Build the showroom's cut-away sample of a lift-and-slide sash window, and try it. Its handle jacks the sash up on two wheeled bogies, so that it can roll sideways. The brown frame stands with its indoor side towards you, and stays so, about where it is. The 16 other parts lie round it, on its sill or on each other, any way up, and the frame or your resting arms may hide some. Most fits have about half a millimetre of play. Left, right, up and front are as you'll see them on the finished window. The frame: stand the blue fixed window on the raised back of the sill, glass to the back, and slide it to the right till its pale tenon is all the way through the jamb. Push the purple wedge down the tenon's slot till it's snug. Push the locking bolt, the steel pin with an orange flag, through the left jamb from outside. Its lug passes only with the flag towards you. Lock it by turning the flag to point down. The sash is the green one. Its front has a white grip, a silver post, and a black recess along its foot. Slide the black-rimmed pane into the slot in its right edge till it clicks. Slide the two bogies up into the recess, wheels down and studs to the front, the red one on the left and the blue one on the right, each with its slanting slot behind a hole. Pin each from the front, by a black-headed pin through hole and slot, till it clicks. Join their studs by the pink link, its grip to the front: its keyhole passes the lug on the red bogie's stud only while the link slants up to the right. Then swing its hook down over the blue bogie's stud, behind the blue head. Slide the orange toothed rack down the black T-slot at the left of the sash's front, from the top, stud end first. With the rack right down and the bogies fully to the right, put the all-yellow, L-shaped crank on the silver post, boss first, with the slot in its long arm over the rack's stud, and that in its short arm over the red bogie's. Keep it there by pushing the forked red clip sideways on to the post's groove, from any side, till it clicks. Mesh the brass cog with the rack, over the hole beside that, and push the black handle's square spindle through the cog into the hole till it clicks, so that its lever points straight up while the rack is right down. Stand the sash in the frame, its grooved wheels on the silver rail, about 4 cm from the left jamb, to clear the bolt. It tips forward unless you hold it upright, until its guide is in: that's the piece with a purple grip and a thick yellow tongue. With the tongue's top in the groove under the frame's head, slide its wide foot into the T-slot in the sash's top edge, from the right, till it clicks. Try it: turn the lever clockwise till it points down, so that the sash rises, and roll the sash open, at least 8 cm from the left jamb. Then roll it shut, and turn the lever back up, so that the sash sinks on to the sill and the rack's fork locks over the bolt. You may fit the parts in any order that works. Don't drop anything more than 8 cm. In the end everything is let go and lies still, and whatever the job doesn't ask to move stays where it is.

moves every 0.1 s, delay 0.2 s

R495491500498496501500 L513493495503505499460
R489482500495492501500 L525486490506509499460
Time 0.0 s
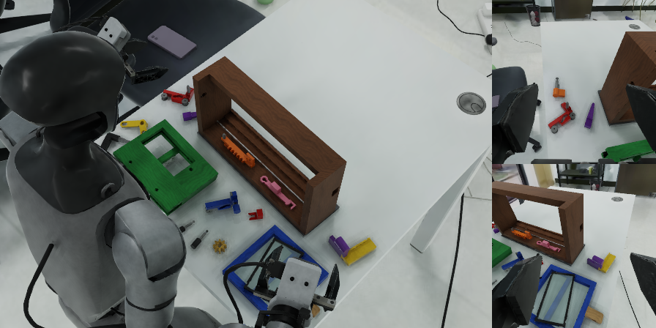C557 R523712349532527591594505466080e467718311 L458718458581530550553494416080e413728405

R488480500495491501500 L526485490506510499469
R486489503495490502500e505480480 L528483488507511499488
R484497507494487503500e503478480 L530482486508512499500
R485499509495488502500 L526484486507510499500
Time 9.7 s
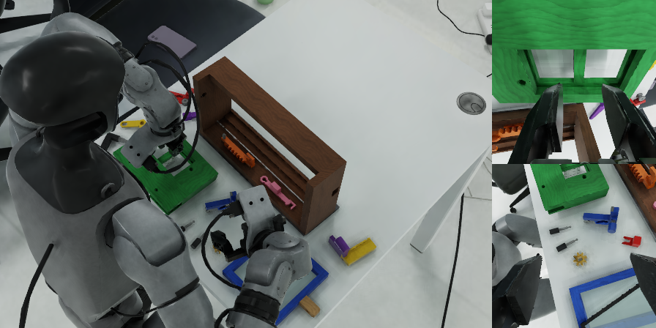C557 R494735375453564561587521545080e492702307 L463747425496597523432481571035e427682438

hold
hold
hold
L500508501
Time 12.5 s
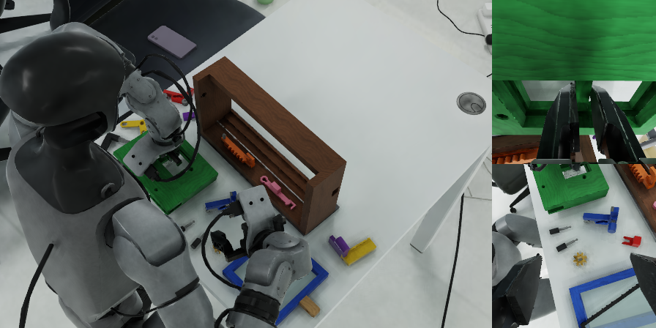C557 R494735375453564561587521545080e492702307 L462757427496598522432481571013e428687437

L499486500
L499471500
L501458500
L510470487494496497490
L513486475487492495490
L517495469483488494490
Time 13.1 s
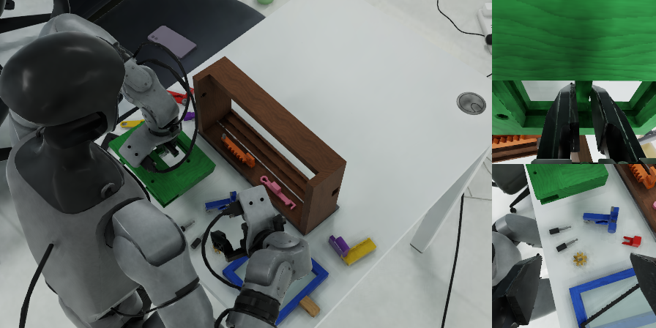C557 R494735375453564561587521545080e492702307 L461748427495598521431481570013e426683438

L519495470483486493490
L519493471483486494490
L518492473483486494490
L517490475483486495490
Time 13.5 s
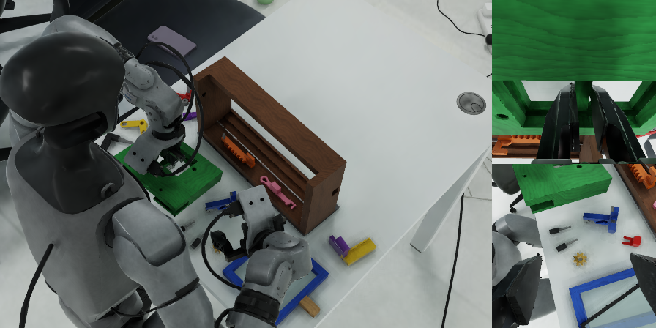C557 R494735375453564561587521545080e492702307 L464748416496600501422497563013e427684438

L517489477484486495490
L517488478484487495490
L517487479484487496490
L516485479483487497490
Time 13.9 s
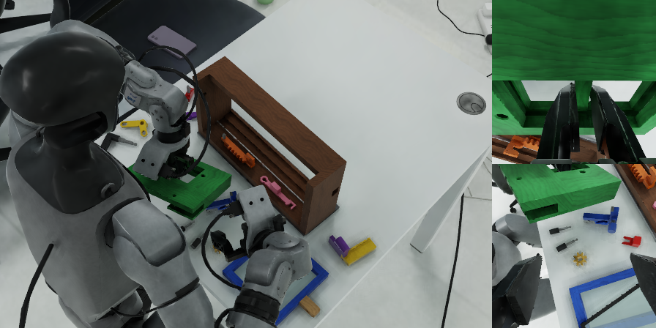C557 R494735375453564561587521545080e492702307 L467746407500598480413510548013e427686438

L517484480483486497490
L516483482482486497490
L516482483482486497490
L516481485482486498490
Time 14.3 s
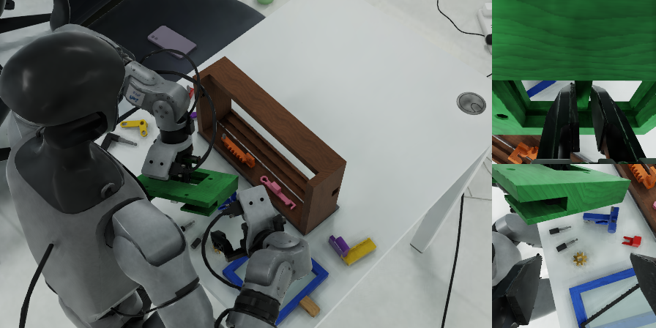C557 R494735375453564561587521545080e492702307 L470744399505592461406518530013e426689438

L516480486482486499490
L515479488482485499490
L514478489482486499490e493509499
L513478491482486499490e492509499
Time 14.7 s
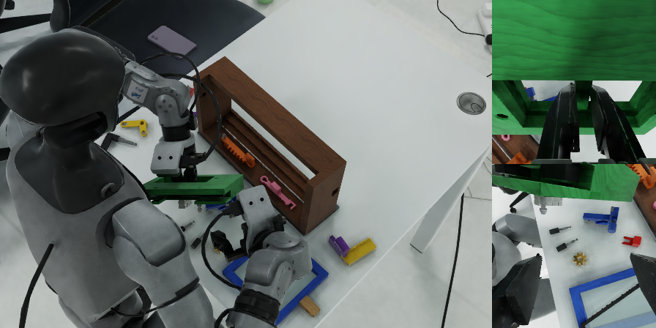C557 R494735375453564561587521545080e492702307 L473740393511582444402520509013e425691437

L513477492482487499490
L513476495482487500490
L512476496481487500490
R498486502505501505460 L511476498481487500490
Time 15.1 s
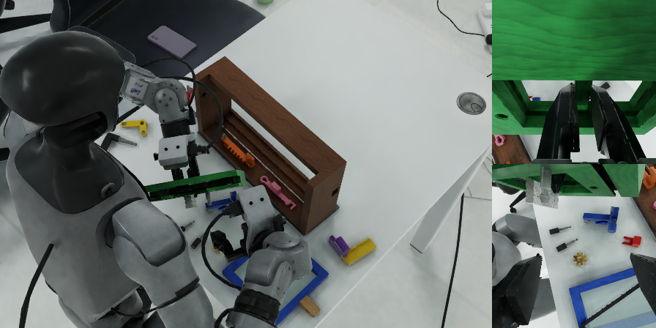C557 R494735375453564561587521545080e492702307 L475735389519569430402516488013e422694437

R497472504510502510460 L510476499481487500490
R494466507514503515462 L509476500481488501490
R492468509515503517481 L508476501481488501490
R491472510515503518493 L508476503481488500490
